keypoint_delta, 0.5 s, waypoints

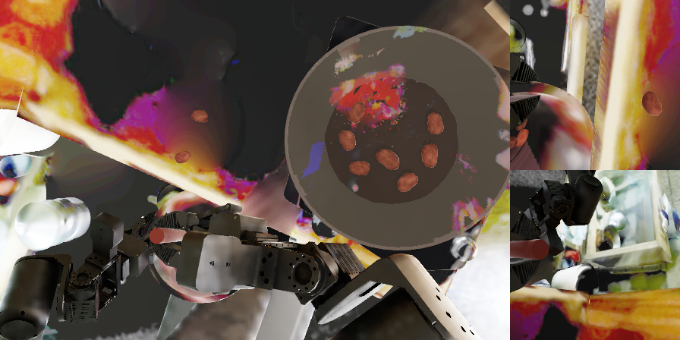R -203 500 -104, -89 45 3, 11 17 98, 17. L -347 828 -138, 24 87 43, 94 -10 -33, 10. Camera 801, -16 99 -3, 99 16 0

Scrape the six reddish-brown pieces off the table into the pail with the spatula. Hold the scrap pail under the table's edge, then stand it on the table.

R500496499502503517498497484 L500501499491499505510497498
